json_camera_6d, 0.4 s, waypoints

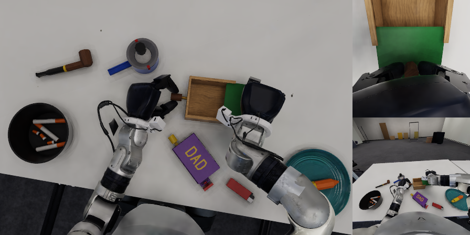R 175 -34 693, 1 3 100, 14 -99 3, 18, tips -19 67 118, -19 101 118, -53 46 56. L -6 -53 731, 74 -9 66, 13 -96 -27, 18, tips 6 71 122, 12 105 121, 51 52 62. Camera 751, 0 -10 -99
{"right": {"position": [0.175, -0.034, 0.693], "rotation": [-0.991, -0.136, 0.013, 0.136, -0.990, 0.030], "gripper": 0.018, "thumb": [-0.019, 0.067, 0.118], "index": [-0.019, 0.101, 0.118], "middle": [-0.053, 0.046, 0.056]}, "left": {"position": [-0.006, -0.053, 0.731], "rotation": [-0.658, -0.281, 0.699, 0.126, -0.956, -0.266], "gripper": 0.018, "thumb": [0.006, 0.071, 0.122], "index": [0.012, 0.105, 0.121], "middle": [0.051, 0.052, 0.062]}}

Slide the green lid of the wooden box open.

{"right": {"position": [0.174, -0.034, 0.691], "rotation": [-0.991, -0.131, 0.009, 0.131, -0.991, 0.028], "gripper": 0.044, "thumb": [-0.020, 0.059, 0.120], "index": [-0.021, 0.107, 0.119], "middle": [-0.053, 0.046, 0.056]}, "left": {"position": [-0.008, -0.054, 0.727], "rotation": [-0.658, -0.283, 0.697, 0.125, -0.955, -0.270], "gripper": 0.038, "thumb": [0.008, 0.065, 0.124], "index": [0.013, 0.109, 0.122], "middle": [0.051, 0.052, 0.062]}}
